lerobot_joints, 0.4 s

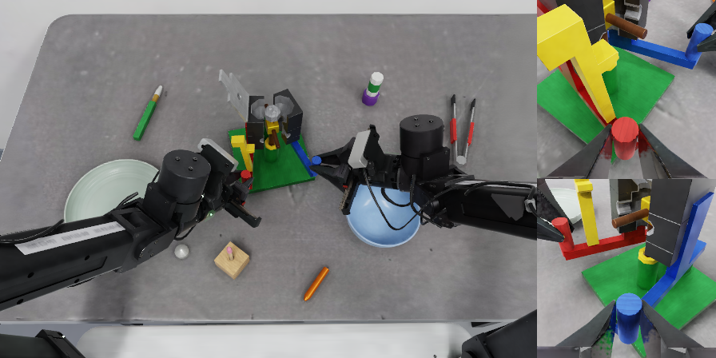R joints 15 95 38 25 -48 -26, 342 -81 97, 35 84 -42, 92 -39 -1, 17. L joints -39 85 35 17 2 1, 313 51 98, 63 -53 -57, -65 -76 0, 17. Camera -9 14 713, 46 -1 -89, -1 -100 0
{"right_j1.pos": 14.7, "right_j2.pos": 95.2, "right_j3.pos": 37.6, "right_j4.pos": 25.1, "right_j5.pos": -48.0, "right_j6.pos": -25.9, "right_grip.pos": 20, "left_j1.pos": -38.7, "left_j2.pos": 85.1, "left_j3.pos": 34.7, "left_j4.pos": 17.3, "left_j5.pos": 2.2, "left_j6.pos": 1.5, "left_grip.pos": 20}

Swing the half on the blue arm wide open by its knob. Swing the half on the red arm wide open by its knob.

{"right_j1.pos": 4.6, "right_j2.pos": 102.1, "right_j3.pos": 49.0, "right_j4.pos": 12.6, "right_j5.pos": -56.4, "right_j6.pos": -36.0, "right_grip.pos": 3, "left_j1.pos": -24.3, "left_j2.pos": 82.5, "left_j3.pos": 33.3, "left_j4.pos": 14.5, "left_j5.pos": 15.6, "left_j6.pos": 10.9, "left_grip.pos": 2}
